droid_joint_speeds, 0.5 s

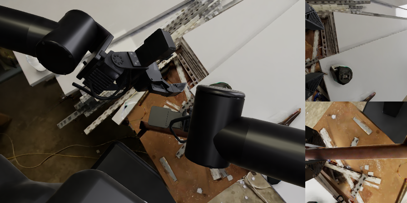R joints -104 -12 115 -122 -60 71 23, 308 -44 208, 6 -13 -99, 90 44 0, 25. L joints -48 73 -65 -142 96 31 46, 397 122 294, 62 -34 -71, -48 -88 0, 84. Camera 169 23 943, 18 15 -97, 63 -78 0

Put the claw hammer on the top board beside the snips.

[-0.33, -0.11, 0.56, 0.15, 0.90, -0.98, 0.56, 1.00, 0.00, 0.00, 0.00, 0.00, 0.00, 0.00, 0.00, 0.19]
